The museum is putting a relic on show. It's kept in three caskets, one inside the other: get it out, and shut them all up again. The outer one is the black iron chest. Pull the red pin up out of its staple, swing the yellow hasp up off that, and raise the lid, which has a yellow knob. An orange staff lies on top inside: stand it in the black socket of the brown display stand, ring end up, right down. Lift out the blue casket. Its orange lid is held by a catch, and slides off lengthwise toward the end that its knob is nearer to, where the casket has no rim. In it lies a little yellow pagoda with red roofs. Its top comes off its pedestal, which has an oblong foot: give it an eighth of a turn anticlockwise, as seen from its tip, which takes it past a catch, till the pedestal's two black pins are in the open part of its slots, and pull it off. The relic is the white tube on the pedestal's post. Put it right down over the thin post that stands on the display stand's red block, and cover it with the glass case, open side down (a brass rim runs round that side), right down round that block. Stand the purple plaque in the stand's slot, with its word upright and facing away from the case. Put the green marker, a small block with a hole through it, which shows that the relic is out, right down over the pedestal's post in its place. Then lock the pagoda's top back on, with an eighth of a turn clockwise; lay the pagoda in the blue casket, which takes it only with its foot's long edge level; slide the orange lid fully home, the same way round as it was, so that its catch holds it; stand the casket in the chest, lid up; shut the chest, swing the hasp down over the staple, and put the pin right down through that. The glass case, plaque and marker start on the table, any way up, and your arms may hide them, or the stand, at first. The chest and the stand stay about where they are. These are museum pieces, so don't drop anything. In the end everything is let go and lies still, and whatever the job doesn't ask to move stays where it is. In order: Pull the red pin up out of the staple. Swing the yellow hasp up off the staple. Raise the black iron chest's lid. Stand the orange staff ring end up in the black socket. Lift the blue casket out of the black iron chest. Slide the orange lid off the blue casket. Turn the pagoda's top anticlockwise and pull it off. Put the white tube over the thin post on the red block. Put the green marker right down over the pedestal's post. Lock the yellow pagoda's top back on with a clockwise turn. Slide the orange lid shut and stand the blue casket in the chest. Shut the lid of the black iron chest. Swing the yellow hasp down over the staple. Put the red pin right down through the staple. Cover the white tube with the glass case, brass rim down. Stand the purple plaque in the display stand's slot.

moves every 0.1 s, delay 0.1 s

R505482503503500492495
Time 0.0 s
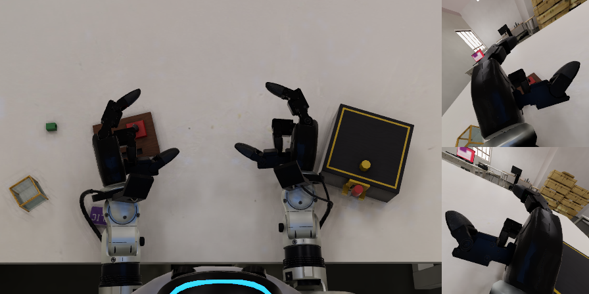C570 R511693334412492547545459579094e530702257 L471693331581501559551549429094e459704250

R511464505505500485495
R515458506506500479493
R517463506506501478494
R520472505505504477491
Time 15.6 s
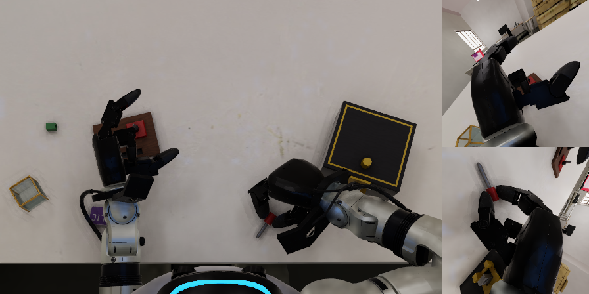C570 R518718297476591467419500559013e571663270 L471693331581501559551549429094e459704250

R499501498
hold
hold
hold
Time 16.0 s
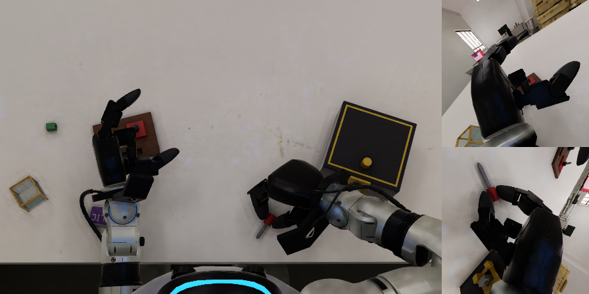C570 R518719297476591467419500558013e571664270 L471693331581501559551549429094e459704250

R500500499500500500519
R500500499500500500519
R500500500500500500515
R500500501500500500509
R500500501500500500507
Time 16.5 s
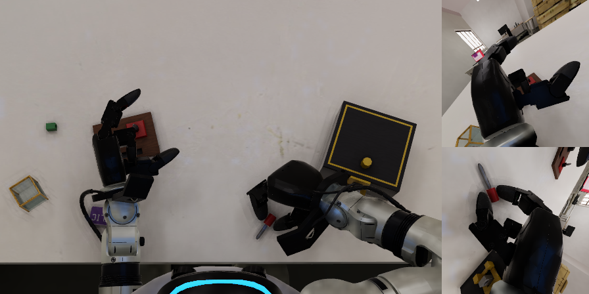C570 R518719296476591467419500558018e571664269 L471693331581501559551549429094e459704250

R500500501500500500506
R500500501500500500505
R500500500500500500505
R502486503500500500505
R504473505500500500505
R507463505505499498507
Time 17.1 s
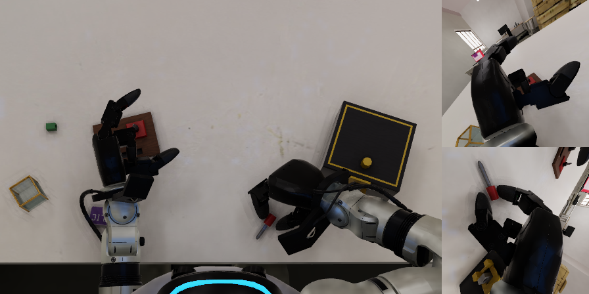C570 R519717297478592467418501558020e572662269 L471693331581501559551549429094e459704250

R509462503510498496507
R512468501514497492510
R513473501516497490509
R514479502518496489511
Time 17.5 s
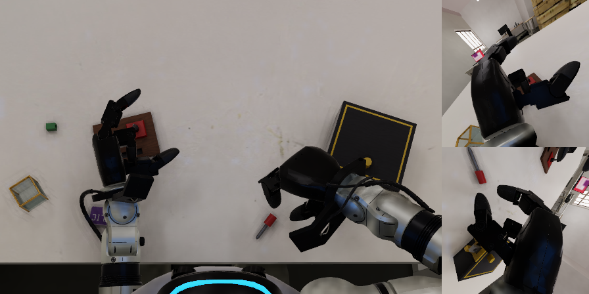C570 R524705298484596478418499557024e574652264 L471693331581501559551549429094e459704250

R515483502519496489510
R516486503519496489512
R516488503519497489510
R517492503519497489511
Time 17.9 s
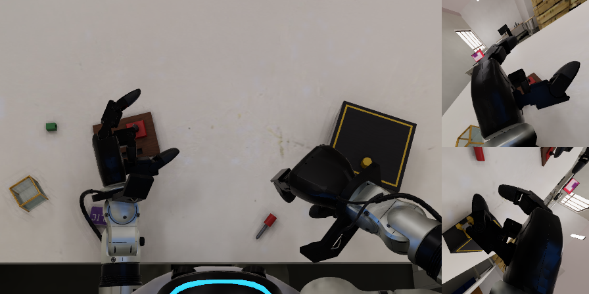C570 R530699299498600499415499553030e574645257 L471693331581501559551549429094e459704250

R517494503519497488510
R518498502518497488512
R518500501518497488510
R518504501518497488512
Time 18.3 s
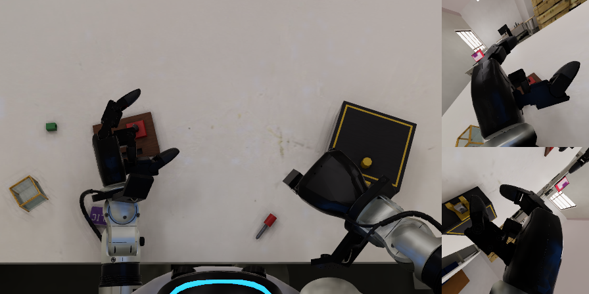C570 R536697300511597522413499550036e572640252 L471693331581501559551549429094e459704250

R518505502519497488510
R518508502519497488512
R520509502519497488510
R519512502519497488512
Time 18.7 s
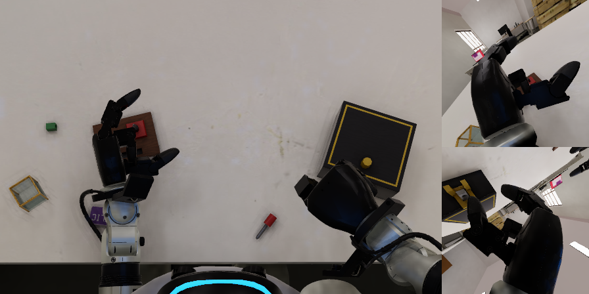C570 R542699301523587543411500546043e572640250 L471693331581501559551549429094e459704250

R519513502517498489510
R514509501513499491509
R512508500510499493507
R509509499507499495506
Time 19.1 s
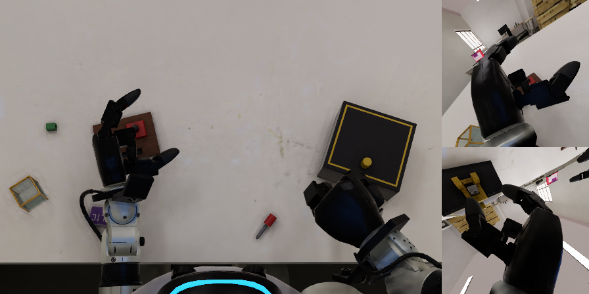C570 R547703302530575559410501544048e574644252 L471693331581501559551549429094e459704250

R509511498505499495506
R508509498505500496505
R507509497504500496505
R506509497504500496505
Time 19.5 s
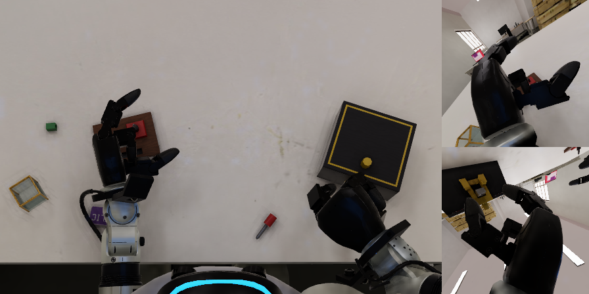C570 R549706302533569565410502543049e574648254 L471693331581501559551549429094e459704250

R506509497504499496505
R506507497503500497505
R505504497501500498505
R502502497500500499505
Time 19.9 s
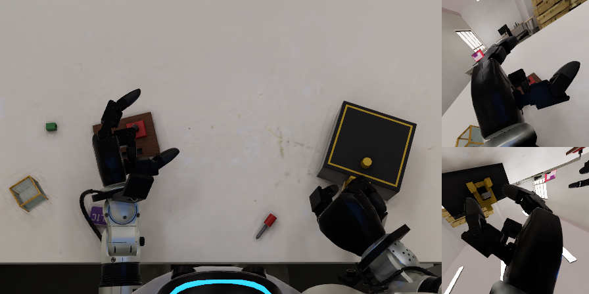C570 R551708303535564568410502543049e575651255 L471693331581501559551549429094e459704250

R501502496499500499505
R501502496499500499505
R501503496499500499505
R501502497499500500505
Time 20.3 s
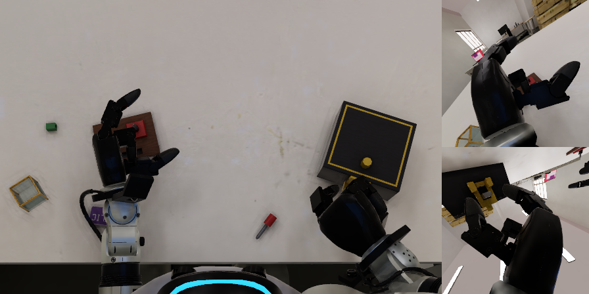C570 R551708302535564569410503543049e575651255 L471693331581501559551549429094e459704250

R501502498499500500505
R500501499499500500505
R501501499499500500505
R501501499499500500505
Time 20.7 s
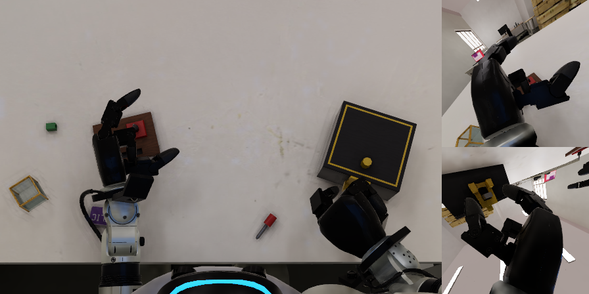C570 R551708302535564569410503543049e575652255 L471693331581501559551549429094e459704250

R501500499500500500505
hold
hold
hold
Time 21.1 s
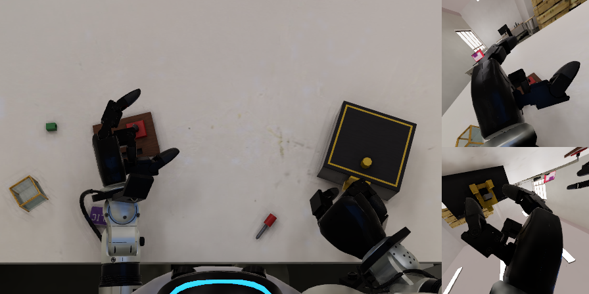C570 R551708301534564569409503542050e575652255 L471693331581501559551549429094e459704250

hold
R502504505
R504507508
R504509510
R502505507
R501503507500500500496
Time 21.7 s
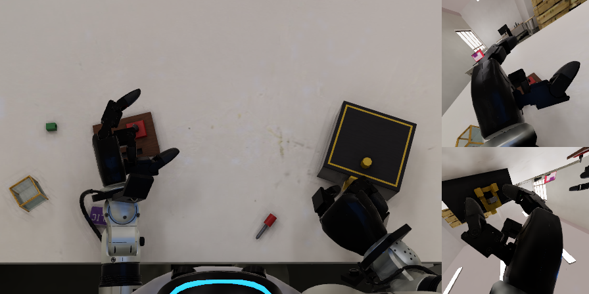C570 R552711303535564568410504543050e575653255 L471693331581501559551549429094e459704250

R501503507
R501504508
R502504508
R502504509
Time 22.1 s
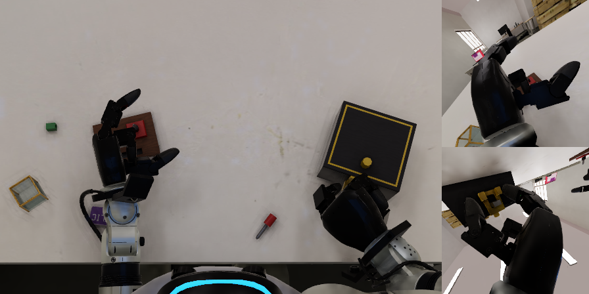C570 R553712305535565568410504543050e575655256 L471693331581501559551549429094e459704250

R501502507
R500500505501500500495
R499499504502500500495
R498498504502500500489
